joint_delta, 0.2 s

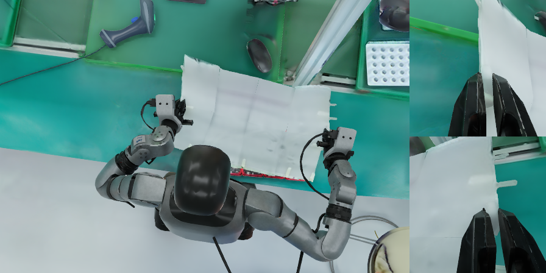R joints 27 -60 -34 -18 77 41 10, 242 -313 113, 78 16 -61, 3 -98 -21, 8. L joints -7 44 -12 -49 -91 32 66, 266 110 106, 81 -15 -57, 6 -94 33, 9. Camera -43 -5 1529, 15 2 -99, 15 -99 0

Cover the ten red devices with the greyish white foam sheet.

R476523525518450489507492 L517483459495544514496491
